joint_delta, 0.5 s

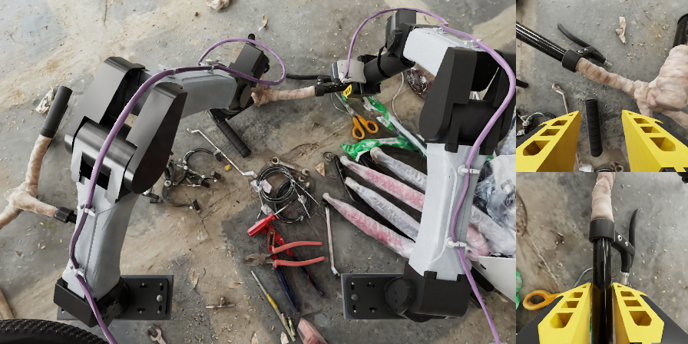R joints -6 158 119 -45 -27 -102, 518 -245 79, 13 44 -89, 98 9 19, 22. L joints -30 141 91 -27 -22 -61, 448 82 109, 37 22 -90, 55 -83 3, 49. Camera 84 -1 799, 26 0 -97, 0 -100 0

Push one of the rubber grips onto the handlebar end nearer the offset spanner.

R500500500500500500478 L488510475508465463501
